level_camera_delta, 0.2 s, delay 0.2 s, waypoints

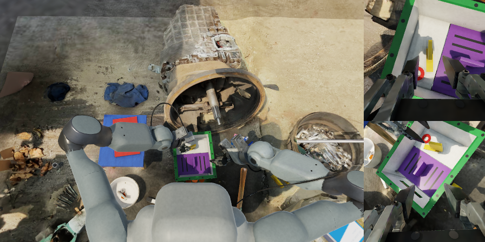R 143 1323 349, -51 84 17, 68 27 68, 47. L 23 1386 432, 40 90 18, 38 2 -93, 37. Camera 1583, -1 93 38, 100 1 0

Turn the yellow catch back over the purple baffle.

R530523513510473507501 L500500499500500500501
